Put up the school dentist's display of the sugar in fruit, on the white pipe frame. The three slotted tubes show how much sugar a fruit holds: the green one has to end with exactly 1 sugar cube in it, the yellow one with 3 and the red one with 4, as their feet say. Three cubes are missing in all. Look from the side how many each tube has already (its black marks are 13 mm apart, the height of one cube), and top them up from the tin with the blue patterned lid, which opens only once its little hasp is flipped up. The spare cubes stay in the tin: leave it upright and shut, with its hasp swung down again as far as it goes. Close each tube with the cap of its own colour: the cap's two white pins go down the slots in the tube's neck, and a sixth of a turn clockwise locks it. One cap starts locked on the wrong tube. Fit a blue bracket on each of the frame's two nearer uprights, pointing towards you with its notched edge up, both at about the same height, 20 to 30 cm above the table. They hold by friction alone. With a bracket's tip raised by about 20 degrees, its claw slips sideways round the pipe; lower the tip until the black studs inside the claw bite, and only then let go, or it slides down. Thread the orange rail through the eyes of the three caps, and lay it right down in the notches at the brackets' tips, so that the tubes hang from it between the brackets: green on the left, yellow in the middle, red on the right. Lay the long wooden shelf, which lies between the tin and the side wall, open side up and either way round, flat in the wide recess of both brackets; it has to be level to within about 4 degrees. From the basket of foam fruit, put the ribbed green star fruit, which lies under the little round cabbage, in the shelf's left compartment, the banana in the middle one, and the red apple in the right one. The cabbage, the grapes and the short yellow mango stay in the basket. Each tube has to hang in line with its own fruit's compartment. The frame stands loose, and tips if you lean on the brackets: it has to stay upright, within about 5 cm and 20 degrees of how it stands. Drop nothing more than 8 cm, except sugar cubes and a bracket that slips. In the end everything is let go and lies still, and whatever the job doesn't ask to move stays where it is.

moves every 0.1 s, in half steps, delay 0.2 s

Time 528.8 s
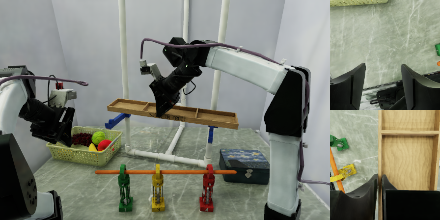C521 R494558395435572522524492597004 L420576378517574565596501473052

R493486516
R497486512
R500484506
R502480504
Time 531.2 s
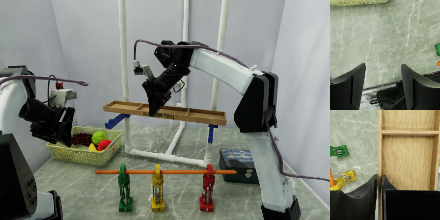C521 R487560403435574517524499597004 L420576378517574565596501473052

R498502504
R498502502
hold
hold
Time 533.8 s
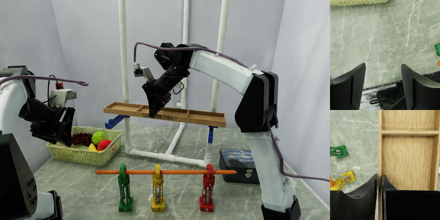C521 R487562404435574517524500597004 L420576378517574565596501473052

R490518502
R490518504
R492518502
R492520502
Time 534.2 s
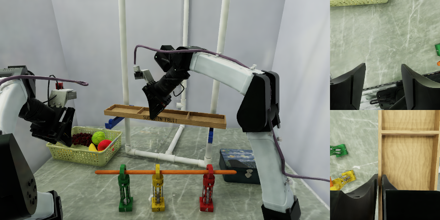C521 R487564403435574516524500597004 L420576378517574565596501473052

R490518504
R490516502
R490516502
R490516502
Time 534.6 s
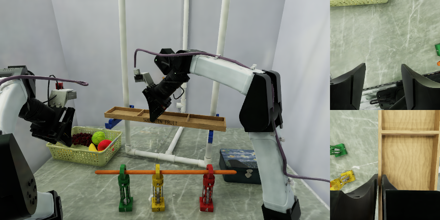C521 R487566403435575516524500597004 L420576378517574565596501473052

R492514502
R492512502
R492510502
R492510502
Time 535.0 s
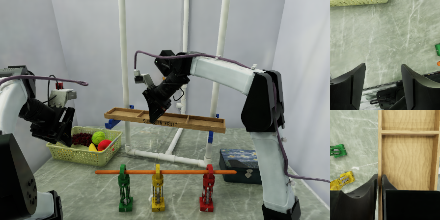C521 R487567403435574516524500597004 L420576378517574565596501473052

R492508502
R494508504
R496506504
R498504504
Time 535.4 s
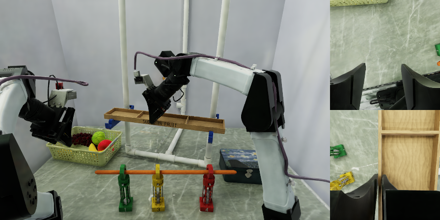C521 R487568404435574516524500597004 L420576378517574565596501473052

R498504504
R498504504
R498504504
R498504504
R500504504
R500500500
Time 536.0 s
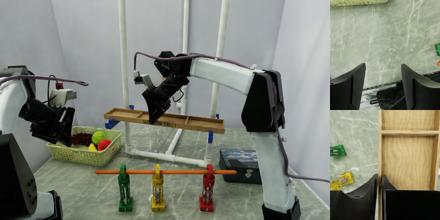C521 R487568404435574516524500597004 L420576378517574565596501473052

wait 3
R500500500500500500523
R500500500500500500523
R500500498500500500520
R506504492
R507504488494498496500
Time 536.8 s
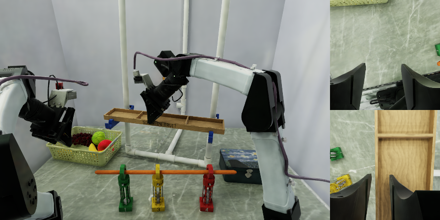C521 R486567405434573519525497597025 L420576378517574565596501473052

R507502488494498496500
R507488488494498496500
R507474488494498496500
R515454487494498498500
R521452487494498496500
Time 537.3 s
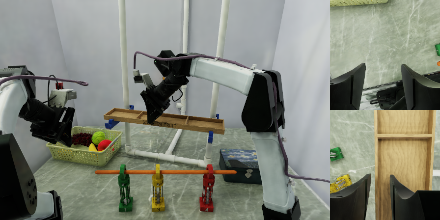C521 R486564405433572520525497597026 L420576378517574565596501473052

R539468478490496491500
R553478471487494487500
R560514451493490482500
R559540435499484482500
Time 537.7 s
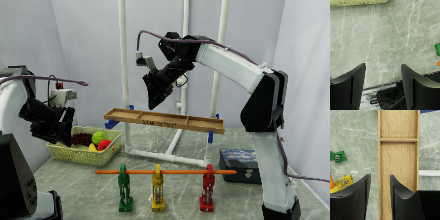C521 R489550402431568523525493597026 L420576378517574565596501473052

R550554427503482484500
R535538432514482491500
R513530441520484499500
R507546442518484499500
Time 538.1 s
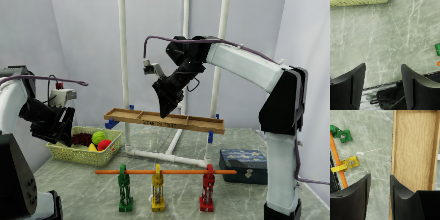C521 R499557392436575518520494598026 L420576378517574565596501473052

R502542460514488499500
R502544464514490499500
R502544462516492499500
R505556448516490497500
